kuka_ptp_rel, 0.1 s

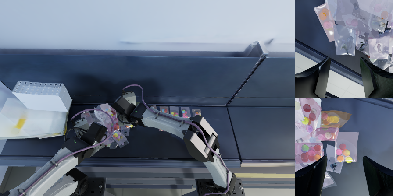R joints 58 127 102 -35 19 39, 309 115 61, 53 22 -82, 27 -96 -9, 67. L joints -29 52 28 -48 -29 -55, 169 281 60, 48 29 -83, 51 -86 0, 55. Camera -83 35 898, 53 -1 -85, 1 -100 2

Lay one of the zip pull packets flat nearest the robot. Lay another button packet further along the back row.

R: PTP_REL {A1 -0.10, A2 0.28, A3 -0.27, A4 0.62, A5 0.01, A6 0.09}
R: GRIP(66.7)
L: GRIP(55.1)
